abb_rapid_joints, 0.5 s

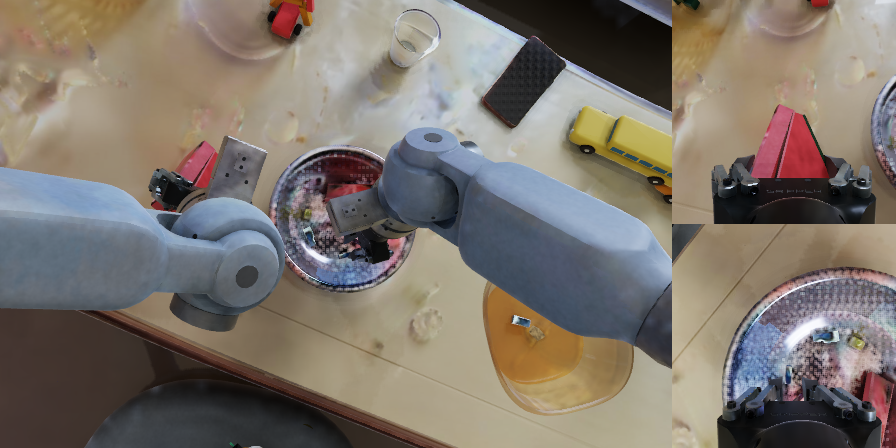R joints 42 73 -105 84 40 -16 -51, 444 -73 30, -14 4 -99, 86 50 -10, 21. L joints -44 -55 92 -115 -152 6 -74, 458 161 127, 37 22 -90, -2 -97 -25, 77. Camera 293 79 862, 21 -14 -97, 22 -96 19
T_ROB_R: MoveAbsJ [41.6,73.0,-104.8,83.6,39.7,-15.6,-51.2], vmax, fine, tool0;
T_ROB_R: g_MoveTo 21.1;
T_ROB_L: MoveAbsJ [-44.3,-54.9,92.1,-115.4,-151.7,6.0,-73.8], vmax, fine, tool0;
T_ROB_L: g_MoveTo 76.9;

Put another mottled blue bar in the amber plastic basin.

T_ROB_R: MoveAbsJ [39.1,72.8,-103.8,82.4,38.5,-16.0,-50.9], vmax, fine, tool0;
T_ROB_R: g_MoveTo 21.7;
T_ROB_L: g_MoveTo 75.0;
